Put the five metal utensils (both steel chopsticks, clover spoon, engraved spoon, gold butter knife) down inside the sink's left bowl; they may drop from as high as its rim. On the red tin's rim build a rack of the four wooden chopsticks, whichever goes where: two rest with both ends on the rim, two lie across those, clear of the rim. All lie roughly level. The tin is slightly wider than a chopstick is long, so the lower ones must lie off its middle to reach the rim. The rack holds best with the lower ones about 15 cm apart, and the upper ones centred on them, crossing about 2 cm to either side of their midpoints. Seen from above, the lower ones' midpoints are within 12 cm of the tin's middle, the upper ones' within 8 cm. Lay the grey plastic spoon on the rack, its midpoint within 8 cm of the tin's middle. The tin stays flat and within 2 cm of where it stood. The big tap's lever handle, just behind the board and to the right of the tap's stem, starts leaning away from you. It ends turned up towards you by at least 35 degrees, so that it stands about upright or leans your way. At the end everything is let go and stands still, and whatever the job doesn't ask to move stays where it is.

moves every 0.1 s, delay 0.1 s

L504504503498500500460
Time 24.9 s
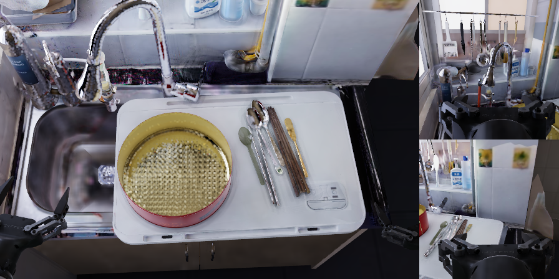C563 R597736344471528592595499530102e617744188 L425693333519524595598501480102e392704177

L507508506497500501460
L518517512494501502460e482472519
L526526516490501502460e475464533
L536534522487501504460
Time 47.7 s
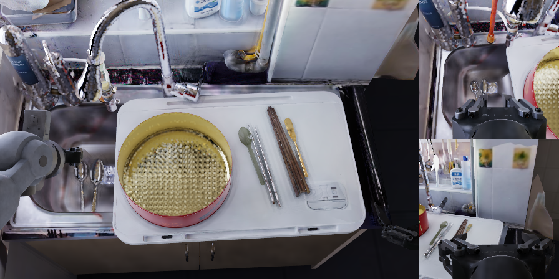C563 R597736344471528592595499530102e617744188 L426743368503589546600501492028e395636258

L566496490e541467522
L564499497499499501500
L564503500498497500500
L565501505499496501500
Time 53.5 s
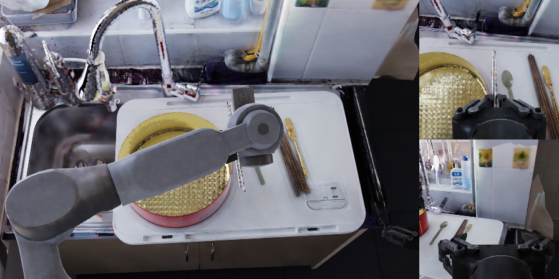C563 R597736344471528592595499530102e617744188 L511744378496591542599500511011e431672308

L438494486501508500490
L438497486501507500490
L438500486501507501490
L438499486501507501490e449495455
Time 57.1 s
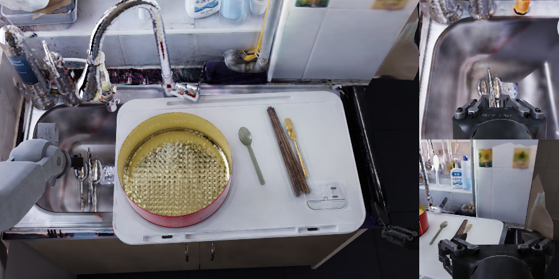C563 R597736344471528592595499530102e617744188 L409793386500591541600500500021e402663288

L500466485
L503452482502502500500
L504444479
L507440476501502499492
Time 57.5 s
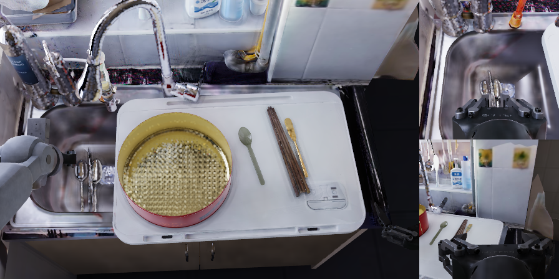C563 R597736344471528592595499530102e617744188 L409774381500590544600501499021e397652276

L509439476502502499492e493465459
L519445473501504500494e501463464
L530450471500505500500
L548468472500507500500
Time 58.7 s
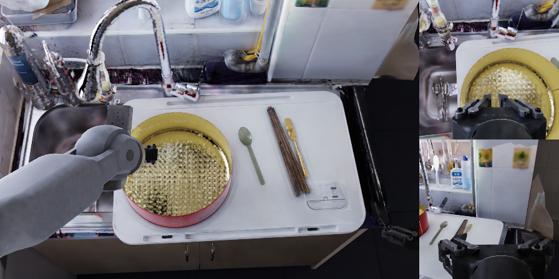C563 R597736344471528592595499530102e617744188 L467742370509589544599494492014e416627274

L566500516500495496500
L568499516500495494500
L568499516499496494500
L568501516499495494500e529552541
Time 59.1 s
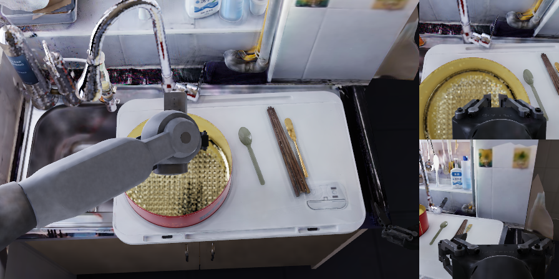C563 R597736344471528592595499530102e617744188 L493742377510589544599490498014e416648292

L567502515499495494500e539542536
L566508512499495495500
L564512512500494496500
L561521508499494496500e549536521
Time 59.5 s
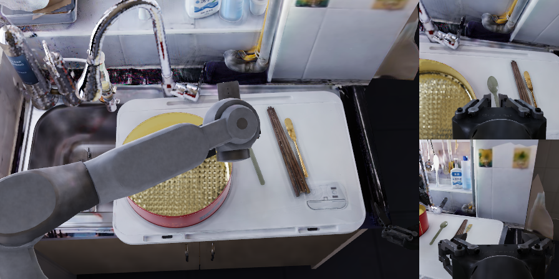C563 R597736344471528592595499530102e617744188 L522744383514589544598482505014e431664307

L558527505499494496500e546544518
L554534501498495495500
L553535499499495496500
L535534502500496497500e533538503
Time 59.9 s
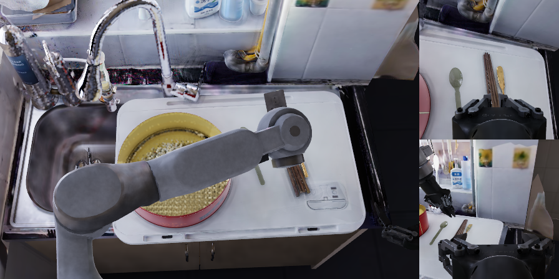C563 R597736344471528592595499530102e617744188 L546755385516588544596476512014e450678314

L523534501499498498500e521540501
L506528501498497499500
L503518500
L499508502
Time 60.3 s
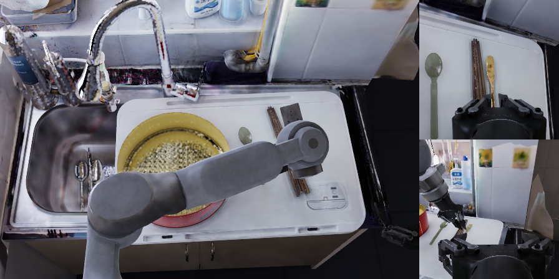C563 R597736344471528592595499530102e617744188 L555766385517588544595474514014e459689315

L498505500
hold
hold
L501504503
L503507507
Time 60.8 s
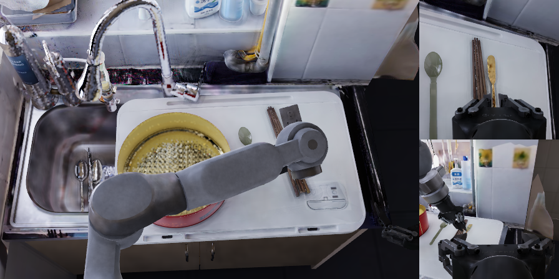C563 R597736344471528592595499530102e617744188 L555768386517588544595474515014e459690315

L502510506
L499511504
L499511501
L500510500
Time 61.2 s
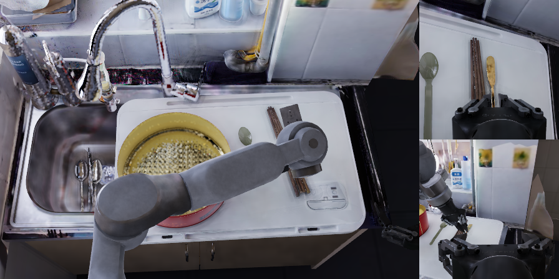C563 R597736344471528592595499530102e617744188 L556771388517588544595474515014e462691315

L500506500
L499503500
L499501500500500500486
L499501500500500500486
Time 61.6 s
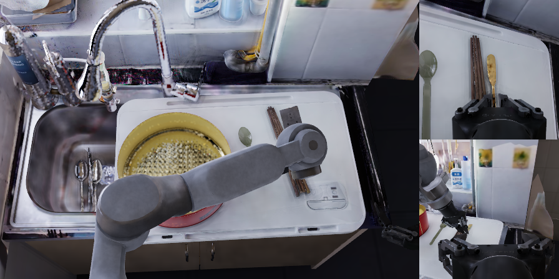C563 R597736344471528592595499530102e617744188 L556773388517588544595474515011e462692315

L499502500500500501493
L499502500
Le499505500
L498501500e498505500
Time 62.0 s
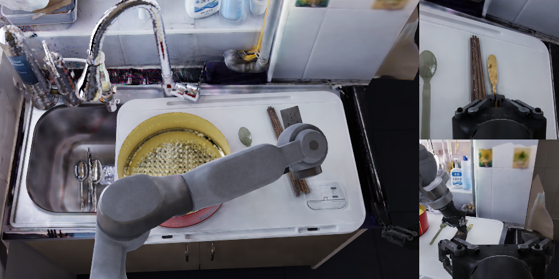C563 R597736344471528592595499530102e617744188 L556773388517588545596474515005e462692315

hold
hold
hold
hold
L499495500
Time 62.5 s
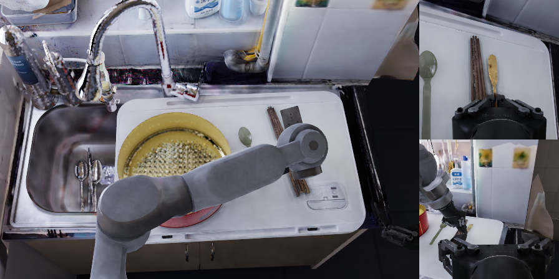C563 R597736344471528592595499530102e617744188 L556773388517588545596474515005e462693315

L500489500
L493474501501501500496
L486460501
L469453502502503501496
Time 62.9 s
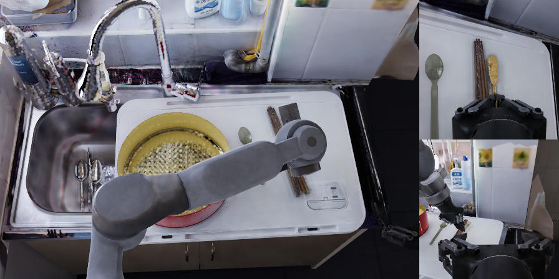C563 R597736344471528592595499530102e617744188 L552767388515589544596476515005e458690315

L458453500502505503496
L449456499502506503496
L449459496502506503496e450484491
L444468493501505503496e448488487
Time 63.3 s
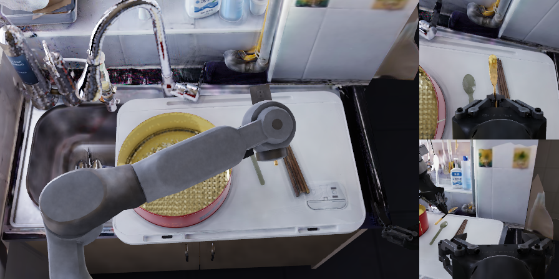C563 R597736344471528592595499530102e617744188 L532751387514589544598481509005e441681312

L444474490502506503496
L439483488502506504496
L440490484502506503496
L439495483502505503496
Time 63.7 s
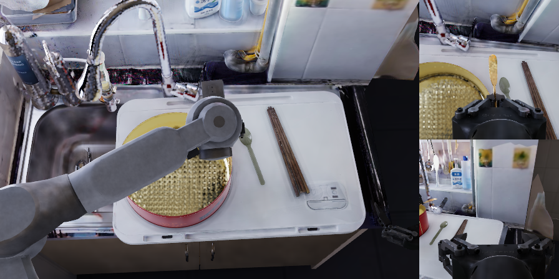C563 R597736344471528592595499530102e617744188 L506743382512589543599486502005e419677303

L439496483501506504496e451490465
L440496483501506504496e454489462
L438495484502505503496
L438497483502505503496
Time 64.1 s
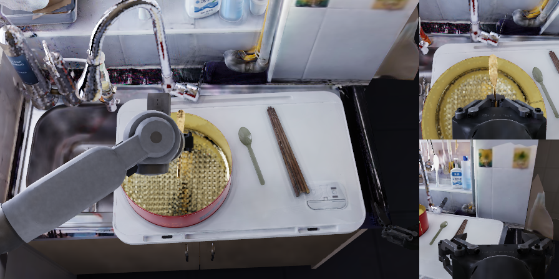C563 R597736344471528592595499530102e617744188 L479743374510590543600492495005e399674287

L439497483502505504496
L439497486502505504496e476447450
L437496489502504503496e490422448
L426497493501501504496e500422450
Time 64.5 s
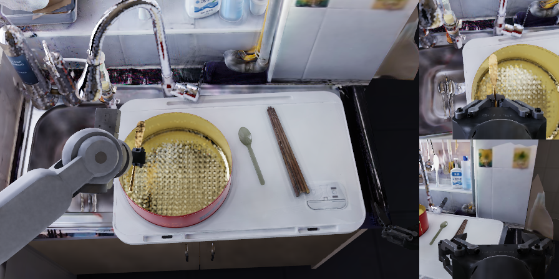C563 R597736344471528592595499530102e617744188 L455743368509590544599496488005e387666269

L414499496501499504496e504436453
L413501508502496503496e502462467
L419504517502492502496
L441522523501493500496
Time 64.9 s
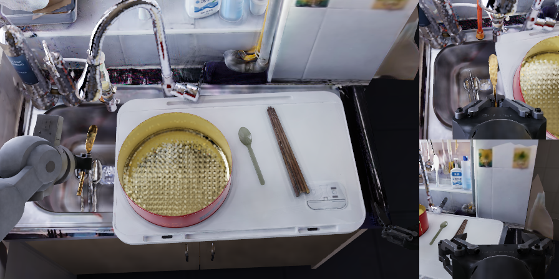C563 R597736344471528592595499530102e617744188 L425744366504589544599500490005e388646256

L457538527500494500496e511501524
L473554524499495500496e519500539
L484558523499497501496
L492563519
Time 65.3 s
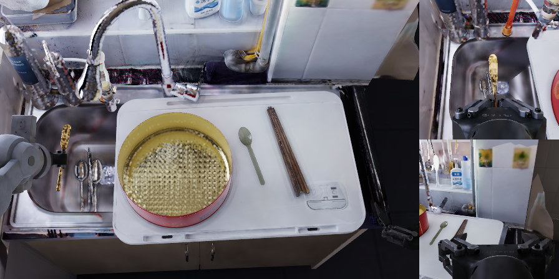C563 R597736344471528592595499530102e617744188 L409763375501590544600500497005e391649265

L496561520499499501496
L498551519e520524538
L499542518500499500496
L498526514
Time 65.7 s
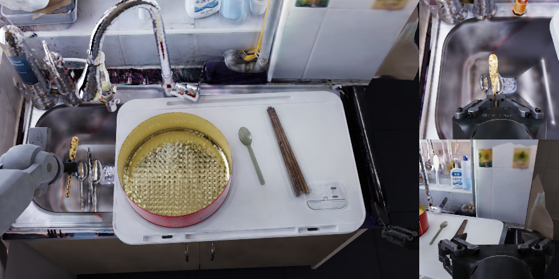C563 R597736344471528592595499530102e617744188 L408788381500591541600500499005e397658281

L500515510
L502503509501500500518
L504499505501501500518
L503496505501501500515
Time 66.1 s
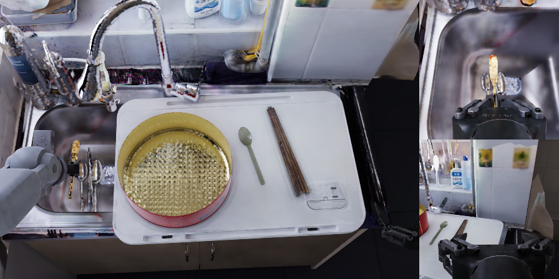C563 R597736344471528592595499530102e617744188 L406795383499591541600501501007e400663286

L504496504501501500505
L504496504
L504497503
L503498503
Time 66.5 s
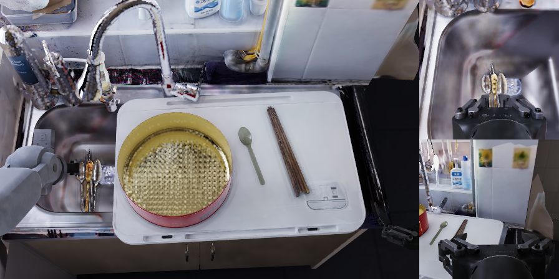C563 R597736344471528592595499530102e617744188 L406794383499591541600501500021e400663286

L502499501
L502499501
hold
hold
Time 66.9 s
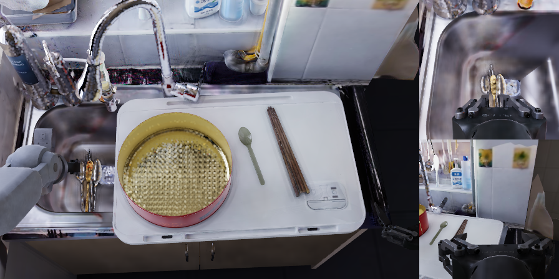C563 R597736344471528592595499530102e617744188 L407794384499591541600501500021e400663286

hold
L500494499
L500489497
L499476493
L499467488500500500500
L501452487502501499500
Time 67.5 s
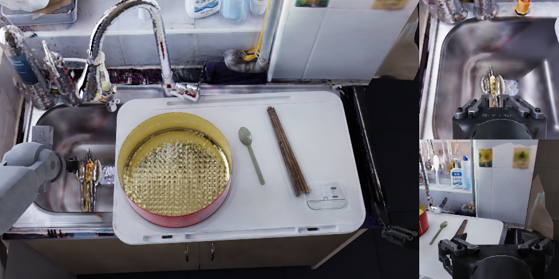C563 R597736344471528592595499530102e617744188 L407788383499591542600501499021e399660283

L502445482
L504441481501502499490e490466463
L508440481502502500490e495465463
L516445477501503500493
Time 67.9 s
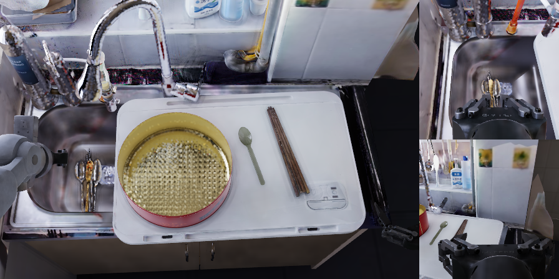C563 R597736344471528592595499530102e617744188 L408762377501589545600501498017e394646268

L527448474501504499500
L542465474500506499500e512469480
L555481476499507500500e523467494
L562494481498505500500
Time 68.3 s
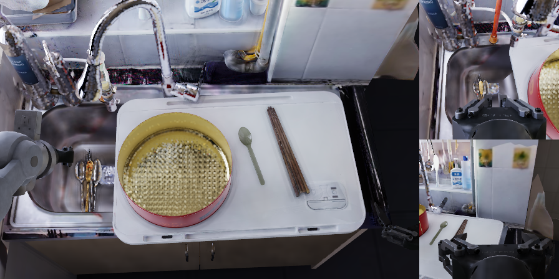C563 R597736344471528592595499530102e617744188 L422743369504589546600500492013e396634257

L564498489498503499500
L566500497498501499500
L565501503499498499500e536487530
L564502509499496499500
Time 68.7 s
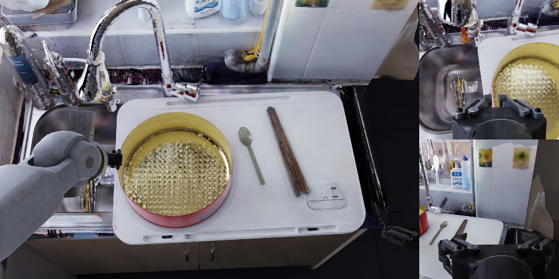C563 R597736344471528592595499530102e617744188 L449741367506589544599498490013e407627265

L563502512499496498500
L562500516500495498500e499537540
L561499517500494498500e472576550
L565500516499494495500
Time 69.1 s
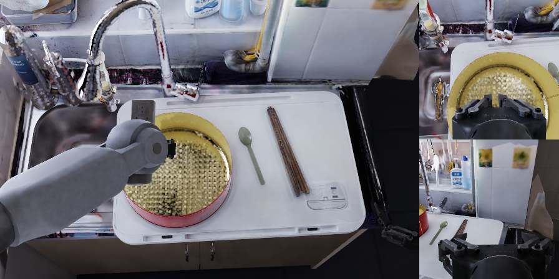C563 R597736344471528592595499530102e617744188 L474742373503590544600498497013e417633281

L568498517499494494500
L566501516499493495500e530553543
L565505515499493496500
L563511513500494497500
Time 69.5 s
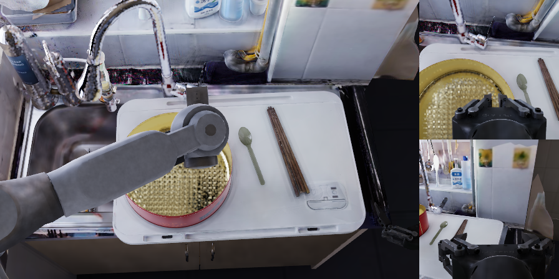C563 R597736344471528592595499530102e617744188 L501742380505590544599492506013e421659300

L560516511500493497500
L555525507499493497500e549538522
L554531505499493497500e548545518
L550537501498493497500
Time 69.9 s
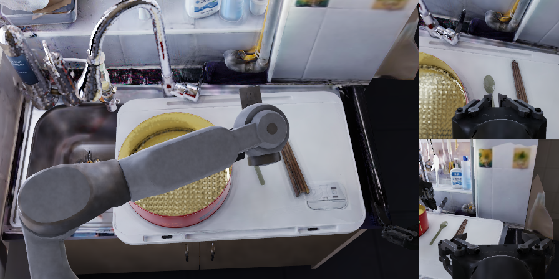C563 R597736344471528592595499530102e617744188 L527750384504589545598488515013e441670311

L548536500499494497500
L532534503499495498500e533536503
L517534502499496500500e521536501
L505526501499497500500
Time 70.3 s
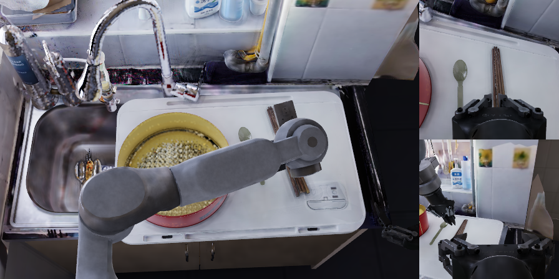C563 R597736344471528592595499530102e617744188 L544764384504590544597485521013e457683315

L501517501
L498509503
L498505501
hold
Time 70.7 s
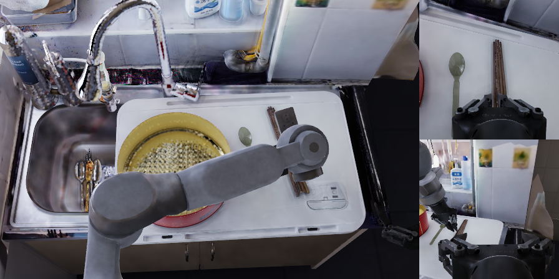C563 R597736344471528592595499530102e617744188 L545770384504590544596485523013e460689315

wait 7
L499502500
L500502500
L500504500
L500506501
L499507500
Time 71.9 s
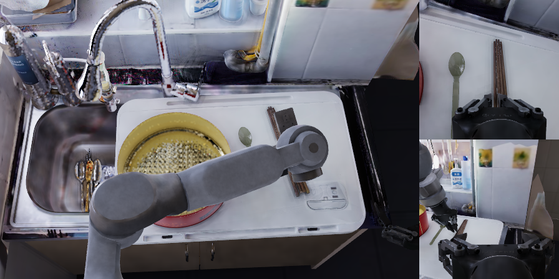C563 R597736344471528592595499530102e617744188 L545771385504590544596485523013e460689315

L499507499
L500504500
hold
L500501499500500500488
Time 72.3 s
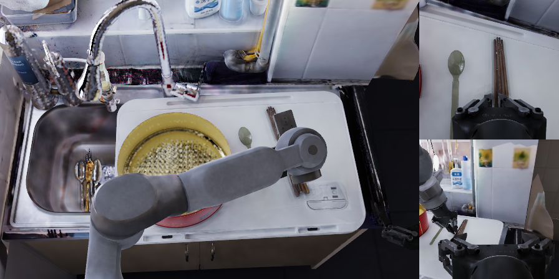C563 R597736344471528592595499530102e617744188 L545773385504590544596485523013e460690315

L500501499499500500488
L500500499499501500494
L500500499500500500495
L500500499500500500495
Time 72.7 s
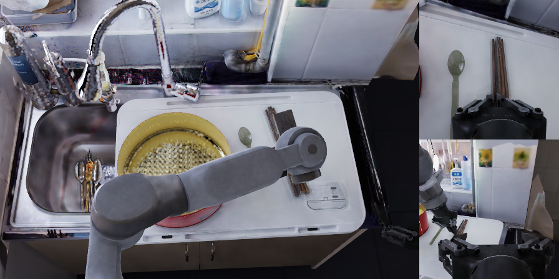C563 R597736344471528592595499530102e617744188 L545773385504590544596485523006e460690315

L500500500500500500495
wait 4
L499494500
L499489500
L494475499
